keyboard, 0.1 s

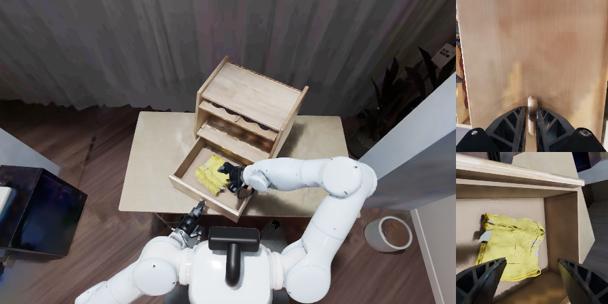R -11 1039 406, -56 78 27, -63 -62 47, 55. L -115 1157 311, 50 11 86, -6 99 -10, 10. Camera 1246, 0 89 45, 100 0 0

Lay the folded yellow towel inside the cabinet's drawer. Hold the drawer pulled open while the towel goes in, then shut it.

R> r6 w1 L> x10
